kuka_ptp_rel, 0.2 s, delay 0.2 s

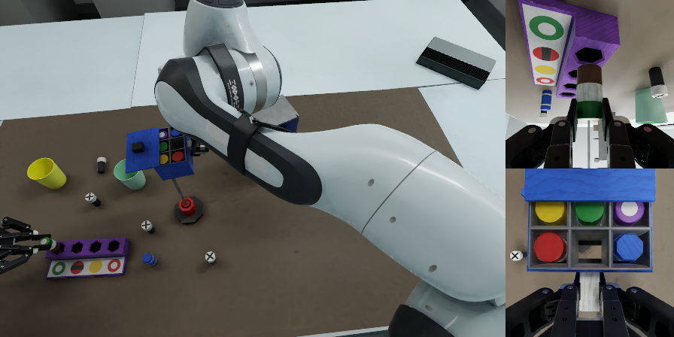R joints 54 27 -23 -70 24 103 -63, 536 92 268, -3 27 -96, 100 9 -1, 19. L joints -13 -6 44 -141 -43 112 -44, 407 507 96, 19 -70 -69, 97 25 1, 26. Camera 145 -5 810, 51 -5 -86, -10 -99 0

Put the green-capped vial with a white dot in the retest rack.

R: PTP_REL {A1 0.00, A2 0.00, A3 0.00, A4 0.00, A5 0.06, A6 0.00, A7 0.00}
R: GRIP(0.0)
L: PTP_REL {A1 -0.05, A2 0.15, A3 0.00, A4 0.05, A5 -0.12, A6 0.01, A7 0.05}
L: GRIP(0.0)
